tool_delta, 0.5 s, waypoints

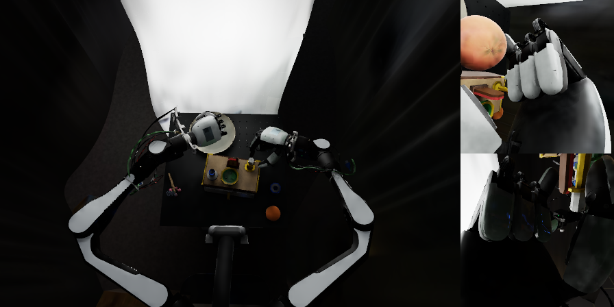R 106 1064 393, -74 34 -58, 62 0 -79, 35, tips 40 101 69, 43 43 78, 23 76 1, 39 72 -12, 53 71 -25. L -76 989 495, 17 94 29, 94 -25 25, 49, tips 33 -109 77, 36 -38 86, 15 -76 10, 30 -76 -4, 44 -76 -15. Camera 1184, 1 93 37, 100 -1 0

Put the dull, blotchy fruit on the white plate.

R500500500500500500497t500500500i500500500 L502479608513485538451
